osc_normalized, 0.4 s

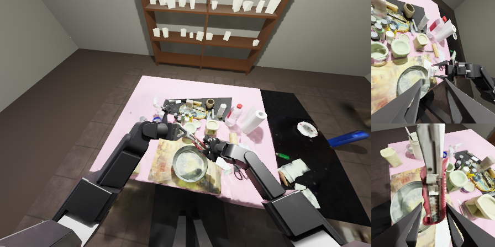R 403 -64 200, 38 65 -66, 87 -50 1, 47. L 432 43 323, 23 -74 -64, -38 -67 64, 45. Base. Camera 219 24 776, 50 0 -87, 0 -100 0

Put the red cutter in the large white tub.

[-0.001, 0.009, 0.001, -0.003, 0.011, -0.002, 0.93, 0.025, -0.080, -0.068, -0.003, 0.004, -0.002, 0.11, 0.000, 0.000, 0.000]
